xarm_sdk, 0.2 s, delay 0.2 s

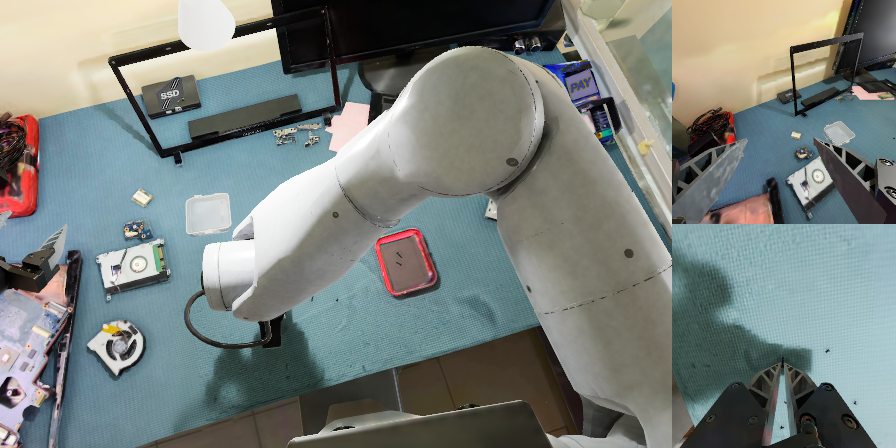R 229 108 17, 0 0 -100, 100 -4 0, 3. L 360 401 177, 76 -30 -57, -38 -92 -3, 78. Camera 110 29 824, 29 -4 -96, -15 -99 0
right.set_servo_cartesian([228.9, 108.0, 16.7, -179.8, 0.1, 87.7])
right.set_gripper_position(28)
left.set_servo_cartesian([360.4, 401.0, 177.0, -176.8, -55.0, -25.2])
left.set_gripper_position(850)

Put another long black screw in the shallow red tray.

right.set_servo_cartesian([231.5, 106.5, 34.6, -180.1, 0.0, 87.6])
right.set_gripper_position(0)
